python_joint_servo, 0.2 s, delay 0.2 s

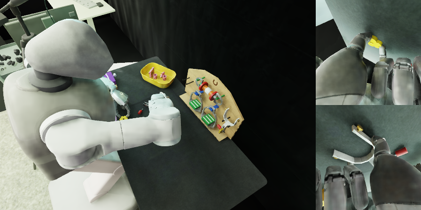R joints 94 -14 -36 79 -91 1 -14, 445 43 17, -1 -1 -100, -84 -55 1, 70, tips -59 -57 202, -58 -142 201, -27 -79 96, -7 -82 91, 12 -87 82. L joints 40 -69 3 111 -112 -16 5, 234 121 9, -19 -47 -86, 92 -38 0, 30, tips -51 75 195, -51 116 195, -26 79 97, -7 82 92, 11 86 82. Camera 86 -554 926, 32 54 -78, 86 -51 0
right.servo_j([1.635, -0.245, -0.628, 1.380, -1.586, 0.021, -0.236])
right.gripper.move(0.070)
right.move_thumb(-0.059, -0.057, 0.202)
right.move_index(-0.058, -0.142, 0.201)
right.move_middle(-0.027, -0.079, 0.096)
right.move_ring(-0.007, -0.082, 0.091)
right.move_little(0.012, -0.087, 0.082)
left.servo_j([0.703, -1.208, 0.052, 1.935, -1.952, -0.283, 0.083])
left.gripper.move(0.030)
left.move_thumb(-0.051, 0.075, 0.195)
left.move_index(-0.051, 0.116, 0.195)
left.move_middle(-0.026, 0.079, 0.097)
left.move_ring(-0.007, 0.082, 0.092)
left.move_little(0.011, 0.086, 0.082)

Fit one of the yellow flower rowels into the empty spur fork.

right.gripper.move(0.027)
left.servo_j([0.714, -1.239, 0.061, 1.976, -1.941, -0.265, 0.082])
left.gripper.move(0.000)
